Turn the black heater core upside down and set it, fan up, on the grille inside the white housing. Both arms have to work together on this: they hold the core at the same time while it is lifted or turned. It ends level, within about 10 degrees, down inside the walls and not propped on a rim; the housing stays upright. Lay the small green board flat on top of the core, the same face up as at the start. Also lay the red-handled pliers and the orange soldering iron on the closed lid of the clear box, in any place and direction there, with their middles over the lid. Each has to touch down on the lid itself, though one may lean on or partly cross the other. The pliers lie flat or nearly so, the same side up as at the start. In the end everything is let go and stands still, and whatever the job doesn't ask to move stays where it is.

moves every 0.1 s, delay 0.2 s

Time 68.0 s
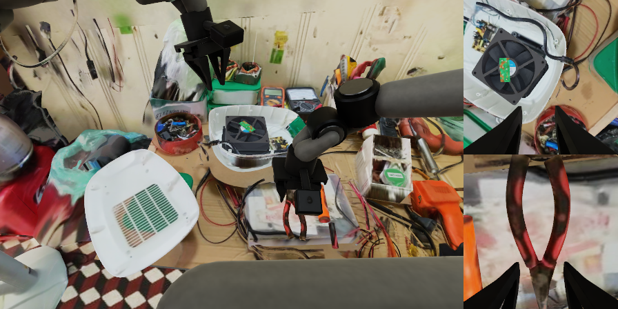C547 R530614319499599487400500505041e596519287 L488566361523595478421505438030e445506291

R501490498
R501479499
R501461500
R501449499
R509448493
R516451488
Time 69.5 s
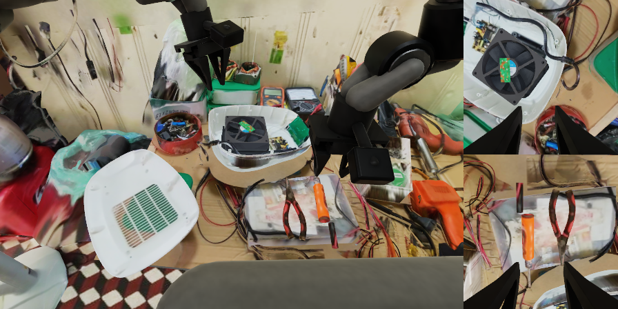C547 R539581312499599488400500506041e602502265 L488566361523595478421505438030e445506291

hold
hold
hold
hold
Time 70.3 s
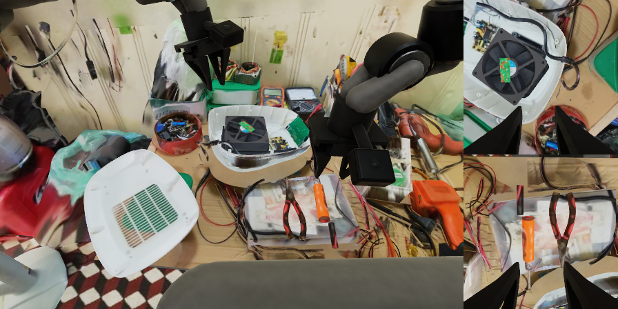C547 R539582311499599487400500506041e602502266 L488566361523595478421505438030e445506291

hold
hold
hold
hold
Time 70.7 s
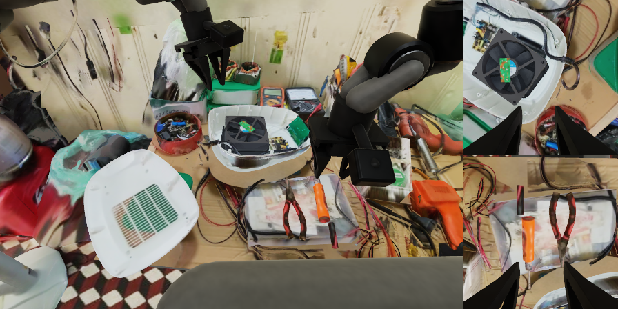C547 R539582311499599487400500506041e602502266 L488566361523595478421505438030e445506291

done
